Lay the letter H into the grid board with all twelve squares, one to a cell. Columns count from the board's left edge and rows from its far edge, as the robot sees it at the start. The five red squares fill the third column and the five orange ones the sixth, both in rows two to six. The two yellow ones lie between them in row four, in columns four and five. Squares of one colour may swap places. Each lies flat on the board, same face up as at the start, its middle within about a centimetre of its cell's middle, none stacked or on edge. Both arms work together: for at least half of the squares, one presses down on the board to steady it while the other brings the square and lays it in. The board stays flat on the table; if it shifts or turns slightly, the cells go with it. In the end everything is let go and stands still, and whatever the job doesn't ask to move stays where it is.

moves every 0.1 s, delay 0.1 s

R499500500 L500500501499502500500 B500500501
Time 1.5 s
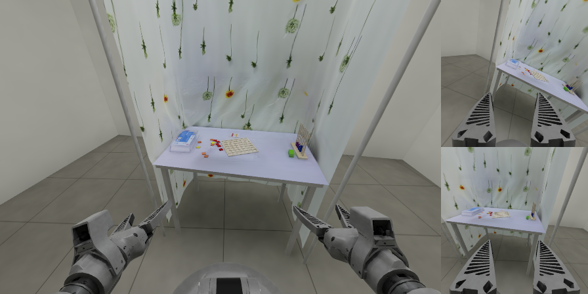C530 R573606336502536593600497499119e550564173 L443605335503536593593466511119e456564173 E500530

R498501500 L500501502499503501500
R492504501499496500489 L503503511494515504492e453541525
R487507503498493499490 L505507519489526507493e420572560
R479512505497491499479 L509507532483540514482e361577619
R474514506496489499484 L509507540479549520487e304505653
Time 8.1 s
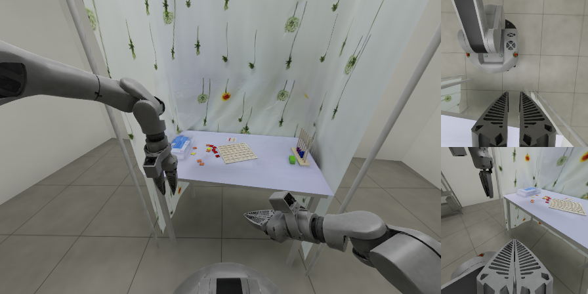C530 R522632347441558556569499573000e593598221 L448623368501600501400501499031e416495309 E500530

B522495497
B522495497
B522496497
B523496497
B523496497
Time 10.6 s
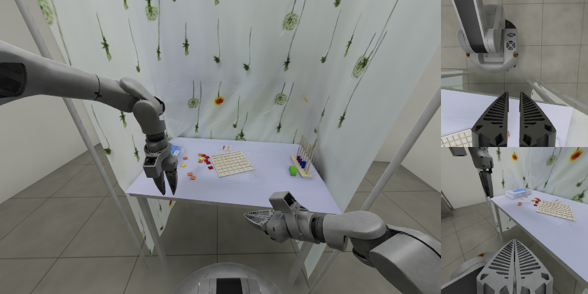C531 R523632348440558556568499574000e595598223 L448624367501600501400501498031e417495309 E500530

B523495497
B523495497
B522496497
B522496497
B522496497
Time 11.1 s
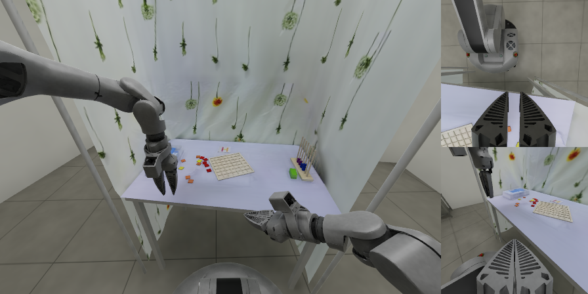C530 R522634348441558556569499573000e592600223 L447626369501600501400501499031e416497311 E500530

B522496497
B523496497
B523496497
B523496497
B523495497
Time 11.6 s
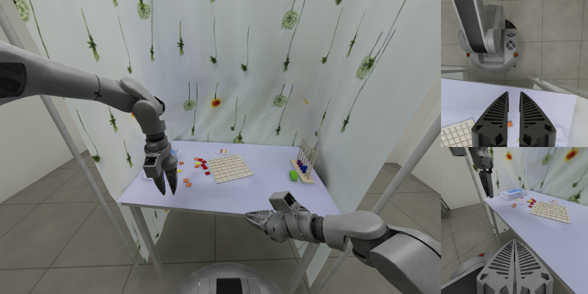C530 R521632347441558557569499572000e590599221 L447624369501600501400501500031e414495311 E500530

B523495497
B523495497
B523496497
B523496497
B522496497
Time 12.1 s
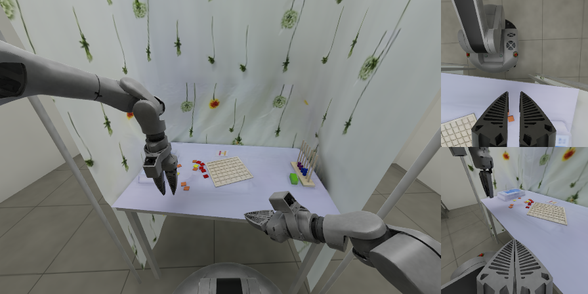C530 R523632348441558556569499573000e593599223 L448624369501600501400501499031e416495311 E500530

B522496497
B522496497
B522496497
B523496497
B523495497
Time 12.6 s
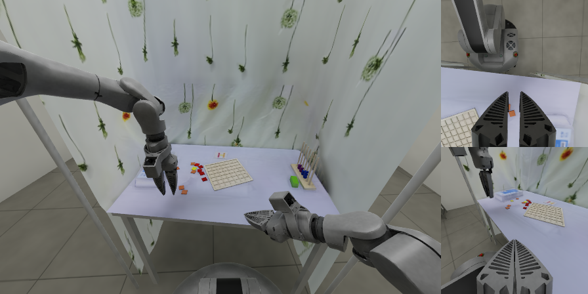C530 R520629347441558556569499573000e590595222 L445621368501600501400501499031e414492310 E500530

B523495497
B523495497
B523496497
B523496497
B523496497
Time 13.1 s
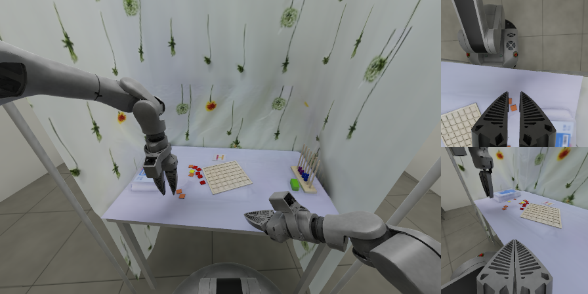C530 R524626346442558557570499572000e593593220 L450618368501600501400501501031e417489310 E500530

B523496497
B523496497
B523496497
B522496497
B522495497
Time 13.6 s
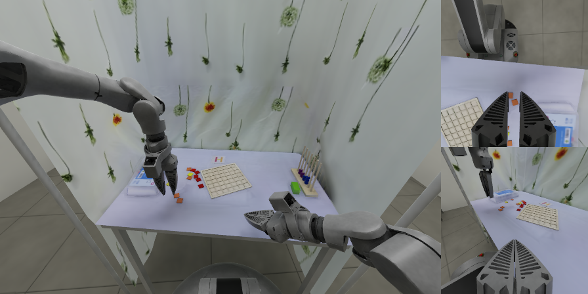C529 R523631348442558558570499571000e590598221 L448623370501600501400501501031e415494313 E500530

B522495497
B522495497
B523496497
B523496497
B523496497
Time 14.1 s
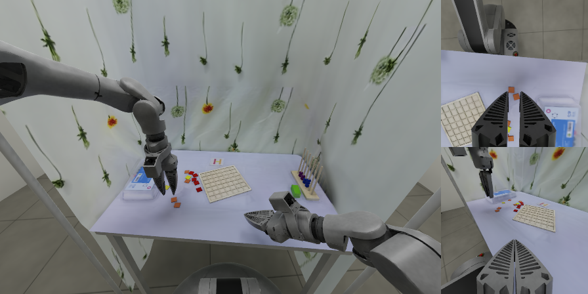C531 R524632350441558557569499572000e592598224 L449623372501600501400501500031e417495314 E500530

B523496497
B523496497
B523496497
B523496497
B523496497
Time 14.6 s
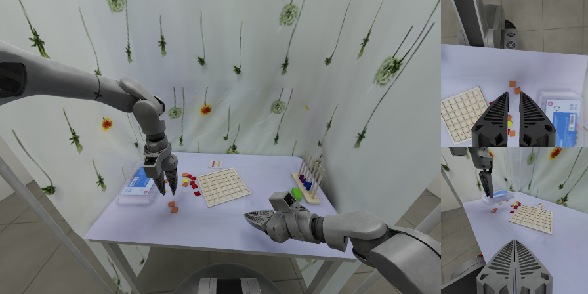C530 R527631349441558557569499572000e597597223 L453622370501600501400501500031e421493312 E500530

B523496497
B523495497
B523495497
B522495497
B522496497
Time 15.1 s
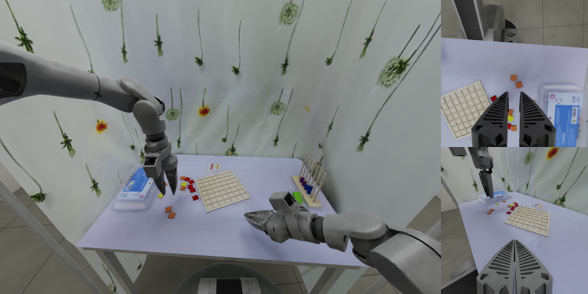C530 R521634348441558557569499572000e590600222 L446625369501600501400501500031e414496311 E500530

B522496497
B523496497
B523496497
B523496497
B523496497
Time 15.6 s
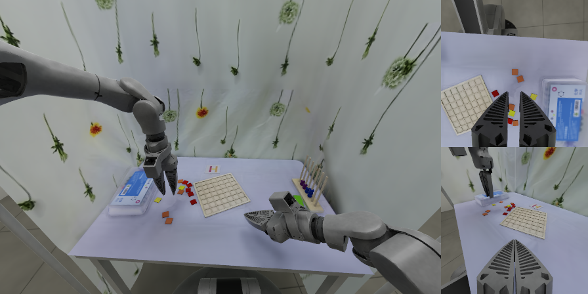C530 R521629343441558556569499573000e592595218 L447621364501600501400501499031e415492306 E500530

B523496497
B523496497
B523496497
B523496497
B523496497
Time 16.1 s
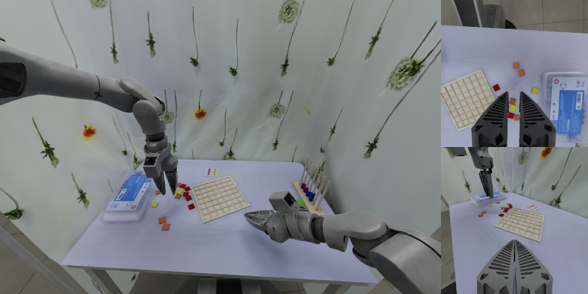C530 R520630345441558556569499573000e590596219 L445621366501600501400501499031e414492308 E500530

B523495497
B523495497
B523495497
B522496497
B522496497
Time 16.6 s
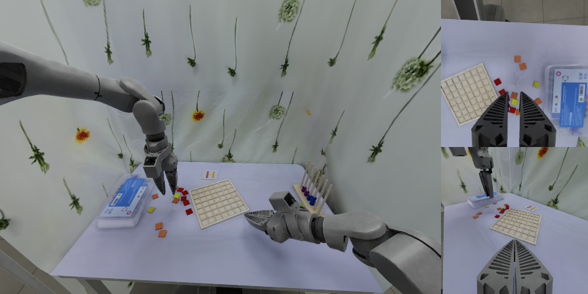C530 R520632348441558556569499573000e590599222 L446624369501600501400501499031e414495311 E500530

B522496497
B523496497
B523496497
B523496497
B523496497
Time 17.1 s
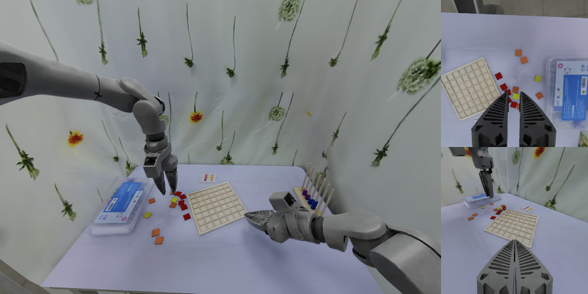C530 R523630349441558556568499573000e593597224 L448622370501600501400501499031e416493312 E500530

B523496497
B523496497
B523496496
B523496497
B523496497
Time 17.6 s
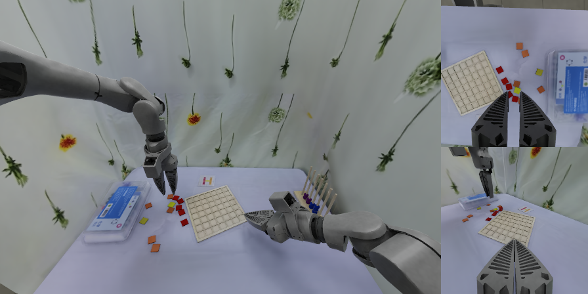C530 R524629345441558557569499572000e593595219 L450621367501600501400501500031e417492309 E500530

B523496497
B523496497
B523496497
B518496498
B513497498
